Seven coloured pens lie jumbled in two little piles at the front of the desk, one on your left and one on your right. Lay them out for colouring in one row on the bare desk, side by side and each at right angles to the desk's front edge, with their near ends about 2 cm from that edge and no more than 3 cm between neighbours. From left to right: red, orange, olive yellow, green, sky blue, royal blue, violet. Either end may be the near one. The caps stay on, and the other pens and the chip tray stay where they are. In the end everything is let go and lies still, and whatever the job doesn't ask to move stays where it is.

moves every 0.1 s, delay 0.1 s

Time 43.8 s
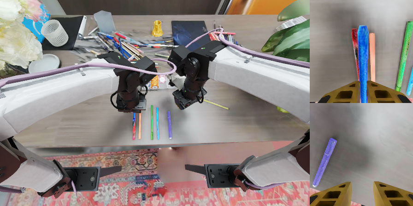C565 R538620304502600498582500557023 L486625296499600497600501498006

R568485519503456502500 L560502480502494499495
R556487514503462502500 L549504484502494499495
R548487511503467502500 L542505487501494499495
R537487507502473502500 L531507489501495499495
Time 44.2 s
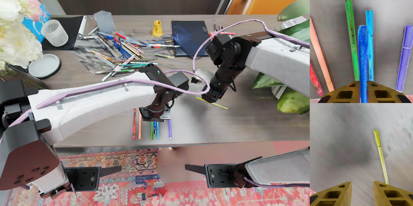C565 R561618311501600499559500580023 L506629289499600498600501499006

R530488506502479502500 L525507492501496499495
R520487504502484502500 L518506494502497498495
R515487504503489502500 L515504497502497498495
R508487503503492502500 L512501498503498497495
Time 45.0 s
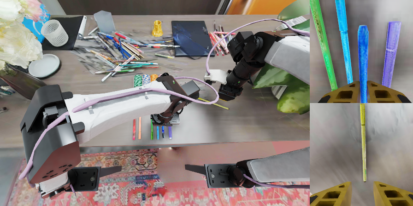C565 R574618313501600499541501591023 L512634287498600497600502503006

R500487502503499502500 L506497498
R499488501 L505497499
R498490500 L504497500
R498494499 L502497502
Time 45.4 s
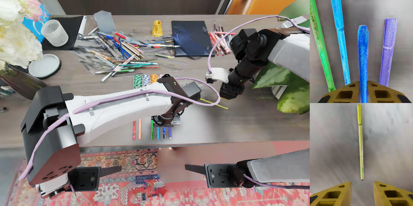C565 R574616314501600501540499592023 L514634286499600498600501503006

R498499499 L501497502
L501497502
L501497502
L501497502
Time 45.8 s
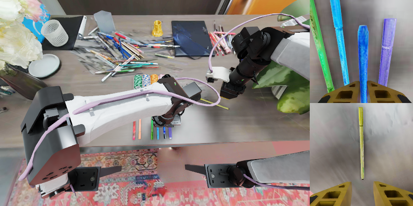C565 R574615314500600502540499592023 L514634286499600498600501504006

L500498502
hold
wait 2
R500514500 L500501500
R499527500 L500503499
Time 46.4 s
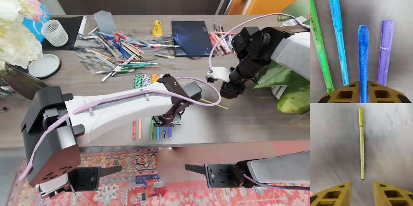C565 R573615314499600502540499592023 L514633287499600499600501504006

R499543500 L500506499
R499553502 L499509499
R498553506 L498512499
R498551508 L496515498
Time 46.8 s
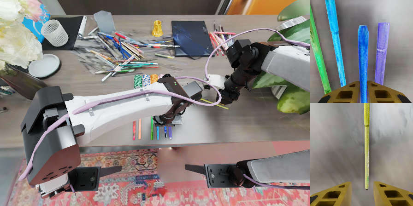C565 R574626311500600500540501592023 L515634287501600500600499504006

R498534510 L496517497
R498520509 L495518497
R498510507 L495517497
R499508503 L495518497
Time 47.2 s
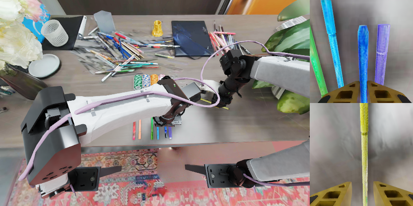C565 R573635313499600502540499592023 L515635287502600500600498504006

R499508499 L495517497
R499508498 L494517497499501503495
R499512497 L494517496498501503495
R500514498 L493516496498501503495
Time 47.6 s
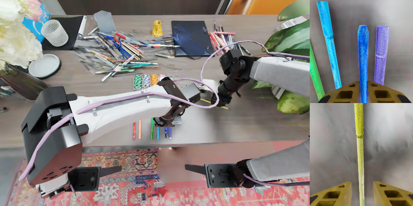C565 R573635314499600503540498592023 L516637288503600501600497503006

R500514499 L494515496498500503495
R500511500 L494514496498500503495
R499507501 L494513496498500503495
R499504501 L494513496498501504495
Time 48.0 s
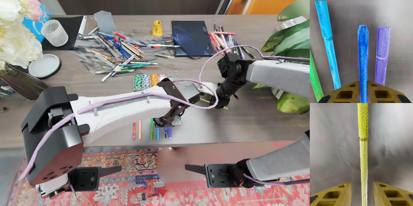C565 R574639313499600501540499592023 L516637288503600501600497503006

R500502501 L493513495498501504495
L494512496498500503495
R500502499 L495507497
R500502499 L499502499
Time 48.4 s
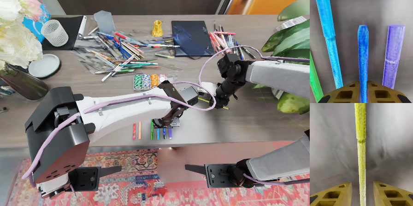C565 R573640314499600502540498592023 L514640287500600499600500504006

hold
hold
hold
hold
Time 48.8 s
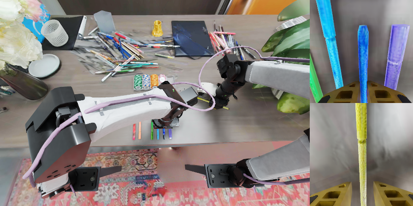C565 R573640314499600502540499592023 L514641287500600499600500504006

R500500499499500499476 L500499500500500500514
R500500499499500499476 L500499500500500500509
R500500499499500499492 L500499500500500500506
hold
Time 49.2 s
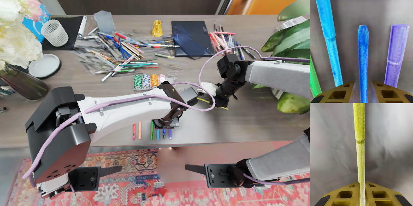C565 R573640314499600502540499592004 L514641287500600499600500504016

hold
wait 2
R500494500 L501493500
R500488501 L502488500
R500472501 L502471500
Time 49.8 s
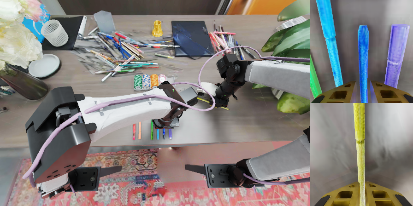C565 R573640313500600501540500592004 L514641287500600499600500504015

R500458503 L503456501
R479453497502505500496 L481448501
R459452488503511501496 L456446500
R435461478502522501496 L428451498500501501540
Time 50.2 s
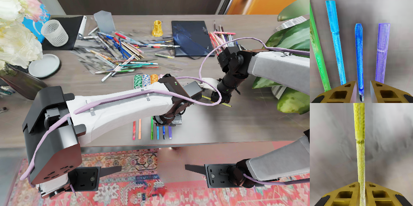C565 R570632314501600499541501591004 L513632287500600499600500503015

R425469474502532501496 L412457502500500500540
R421479474502543501496 L407467504500501500527
R420484476503550502496 L408474503500502500507
R421489479503555502496 L411478502500504500500
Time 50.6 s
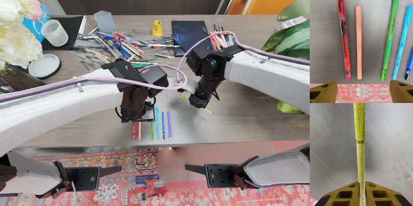C565 R544625305502600499559500581004 L486620287500600499600500507059

R420496480502558502496 L411480501500505500500
R423501481501556502496 L414482499500506500500
R425503482501553502496 L418485498500507500500
R436504486501545503496 L429488496500508500500
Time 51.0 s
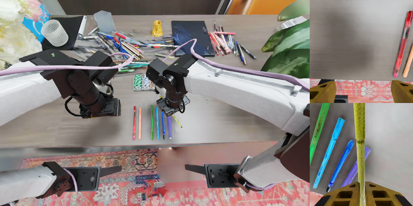C565 R517625296503600499589498546004 L457614289500600500600500510060

R444505489502538503496 L439490496500508500500
R458507492502530503496 L452492496500509500500
R465507496502524503496 L461493496500508500500
R476507499502517503496 L472494495500508500500
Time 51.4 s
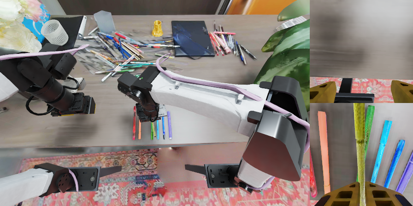C565 R500629290503600499599497515004 L437611290500600499600500509060

R481507503502512504496 L479495495500506500500
R486503505502507504496 L487495496500505500500
R488500506503504505496 L491495497501503500500
R489497506503502505496 L495495497
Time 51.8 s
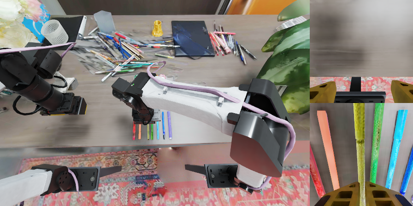C565 R497633289504600498600496504004 L431611289500600498600500504060

R490495506503501505496 L496495498
R492495505502501504496 L497496498
R492495505502501504496 L497495498
R492495505502500504496 L497496498
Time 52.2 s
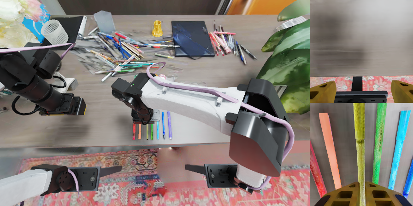C565 R496633289503600498600497503004 L430611289500600498600500503060

R493495505502500504496 L497496498
R494496504502500503496 L498498499
R497496503
R498497502
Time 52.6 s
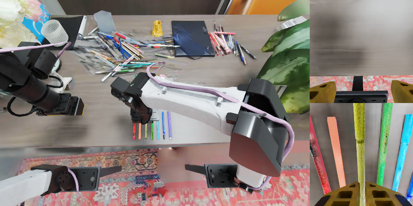C565 R495633290501600499600499503004 L430610289500600500600500503060

R499497501
R500497501
R501498500
R501498500
R501498500
R501498500
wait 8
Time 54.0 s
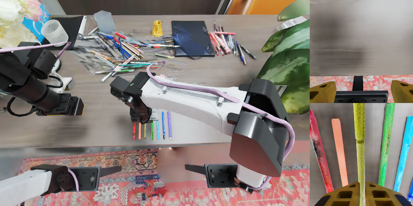C565 R494633290500600500600500503004 L429610289500600500600500503060

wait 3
R501506500
R501512500
R501517500
R500521501
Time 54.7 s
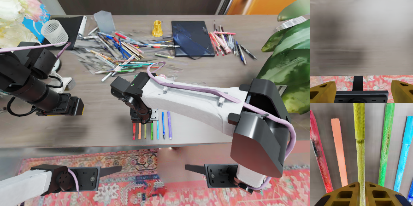C565 R495633290500600500600500503005 L429610289500600500600500503060

R499520501
R498520502
R499518501
R500516501
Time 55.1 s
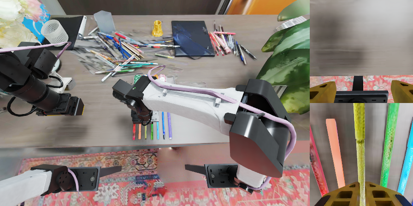C565 R494636290498600501600502503005 L429610289500600499600500503060

R501515500
R501514500
R502514499
R502514499499500497496
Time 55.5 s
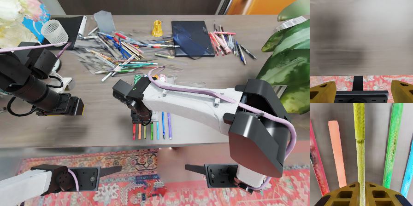C565 R494637291497600502600503503005 L429610289500600499600500503060

R502513499498500497496
R502511499
R502506500
hold
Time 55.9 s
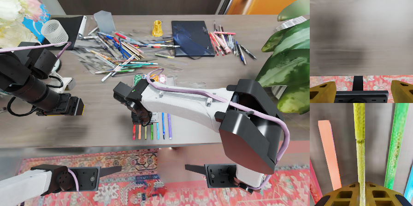C565 R494640290500600500600500503005 L429610289500600499600500503060

hold
hold
R500499500500500500514
R500499500500500500509
R500499500500500500506
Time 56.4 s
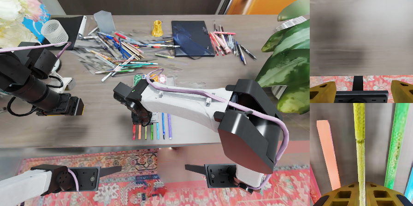C565 R494640290500600500600500503010 L429610289500600499600500503060

hold
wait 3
R499494500
R498487501
R498471501
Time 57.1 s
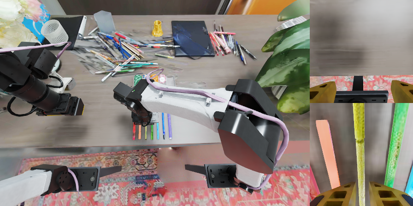C565 R495640290500600500600500503014 L429610289500600499600500503060

R498456501
R521450500
R545447499
R571450499501500500540
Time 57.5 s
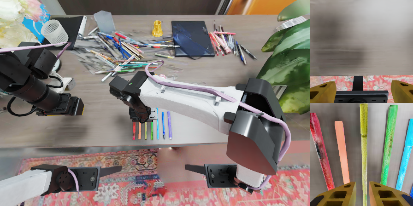C565 R495631291500600500600500503014 L429610289500600499600500503060

R583455501501500500540
R587465500501498500528
R585473500501496500507
R583478499501495500500
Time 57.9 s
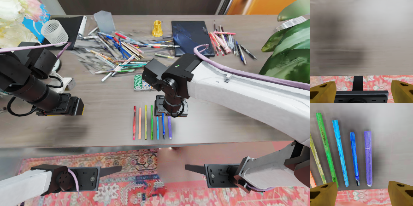C565 R521618292500600500600500498057 L429610289500600499600500503060

R582480499501494500500
R573482498501494500500
R565485497501493500500
R551489495500492499500
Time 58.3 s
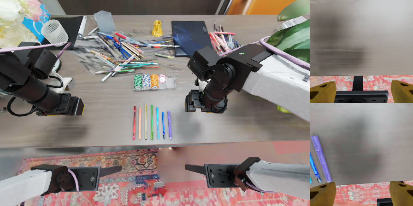C565 R547612294500600501600500496058 L429610289500600499600500503060

R543491495500492499500
R531493495500492500500
R524494495500493500500
R514495494501494500500
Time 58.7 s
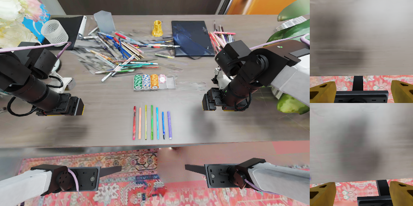C565 R561610294500600500600500498058 L429610289500600499600500503060

R509495495501496501500
R505496495501497501500
R503496496
R501497496
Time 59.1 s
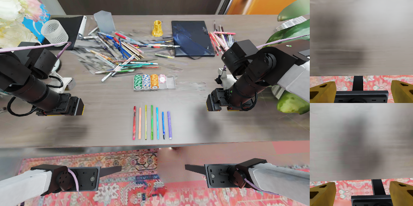C565 R564610294501600500600499501058 L429610289500600499600500503060

R501497496
R501497496
R501497497
R500498498
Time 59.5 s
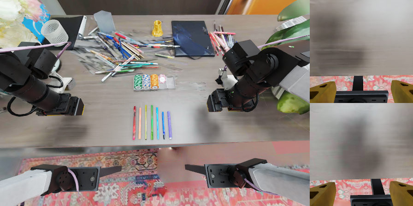C565 R564609293500600501600500502058 L429610289500600499600500503060

hold
hold
hold
hold
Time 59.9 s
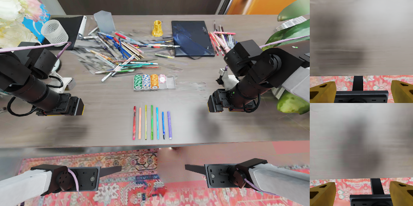C565 R564609293500600501600500503058 L429610289500600499600500503060

hold
hold
hold
hold
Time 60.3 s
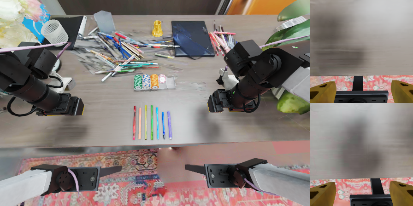C565 R564609293500600501600500503058 L429610289500600499600500503060

hold
hold
hold
hold
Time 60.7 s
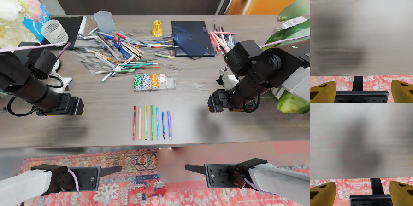C565 R564609293500600501600500503058 L429610289500600499600500503060

hold
hold
hold
